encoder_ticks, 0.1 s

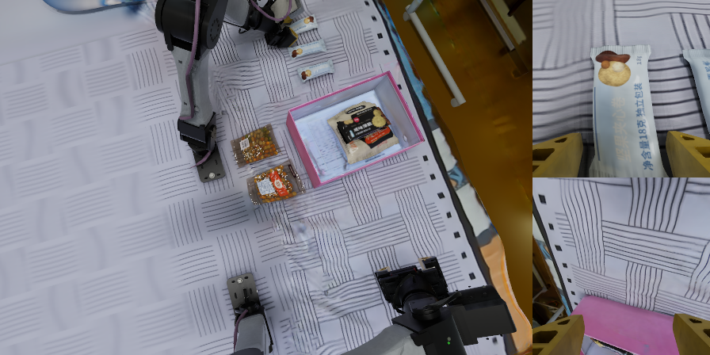R joints 1 90 81 -60 -13 88, 354 -188 180, 34 22 -91, -93 -4 -35, 58. L joints 53 114 53 9 40 39, 336 505 13, 80 -1 -61, 0 -100 1, 54. Camera 105 -24 804, 4 15 -99, 96 -28 0
2056,3075,2969,1361,1902,3051,58,2655,3348,2650,2149,2503,2492,54

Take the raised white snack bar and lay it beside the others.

2056,3075,2969,1361,1902,3051,58,2661,3319,2633,2146,2501,2494,55
